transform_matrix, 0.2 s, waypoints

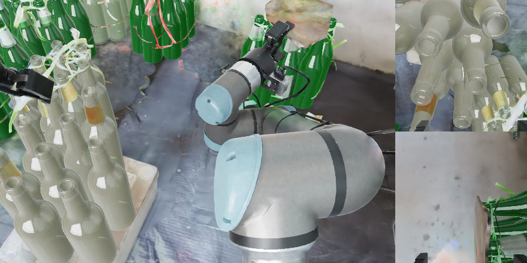R 791 -109 295, 87 -50 0, 3 5 -100, 87. L 374 341 426, 50 -1 -87, -1 100 -2, 87. Camera -4 1 850, 63 9 -77, 16 -99 2
right matrix: -0.496 0.030 0.868 0.791 -0.867 0.047 -0.497 -0.109 -0.055 -0.998 0.003 0.295; gripper: 0.087
left matrix: -0.866 -0.012 0.501 0.374 -0.019 1.000 -0.008 0.341 -0.500 -0.016 -0.866 0.426; gripper: 0.087

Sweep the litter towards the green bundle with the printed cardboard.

right matrix: -0.498 0.035 0.866 0.734 -0.865 0.052 -0.499 -0.077 -0.063 -0.998 0.005 0.355
